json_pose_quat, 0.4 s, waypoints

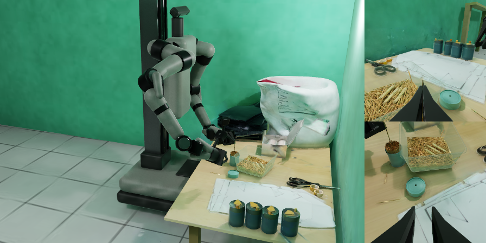R 362 -310 138, 34 79 -52, 92 -39 0, 19. L 353 -66 119, 67 -74 10, -74 -67 0, 0. Base. Camera 684 -1748 848, -32 88 -34, 94 34 0
{"right": {"position": [0.362, -0.310, 0.138], "rotation": [0.271, -0.728, -0.479, -0.410], "gripper": 0.019}, "left": {"position": [0.353, -0.066, 0.119], "rotation": [0.299, 0.614, -0.272, 0.678], "gripper": 0.000}, "base": [0.000, 0.000, 0.000]}

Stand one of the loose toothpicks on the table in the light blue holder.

{"right": {"rotation": [0.270, -0.728, -0.479, -0.409]}, "left": {"position": [0.352, -0.066, 0.100], "rotation": [0.300, 0.614, -0.270, 0.678]}}
